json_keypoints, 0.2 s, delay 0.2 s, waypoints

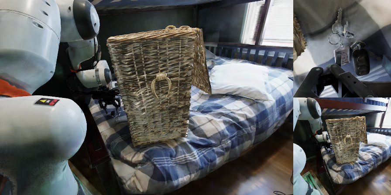R 468 439 59, -4 -7 -100, -60 80 -3, 71. Camera 19 -300 573, 65 60 -46, 63 -77 -10
{"arm": {"points": [472.7, 447.1, 178.3, 495.2, 402.7, 60.1, 440.9, 475.3, 57.2]}}

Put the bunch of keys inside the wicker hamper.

{"arm": {"points": [482.1, 449.7, 162.2, 486.3, 421.9, 43.3, 460.1, 460.0, 42.5]}}
